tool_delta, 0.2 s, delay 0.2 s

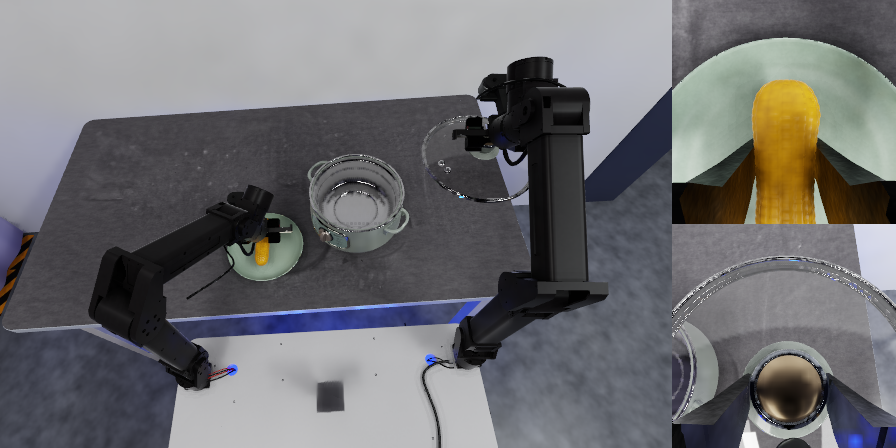R 288 552 511, 2 83 56, 100 0 -4, 46. L -207 838 463, 2 91 40, 100 -3 2, 34. Camera 885, -2 86 51, 100 2 0

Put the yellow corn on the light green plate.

R500500500500500500454 L492500519500500500466
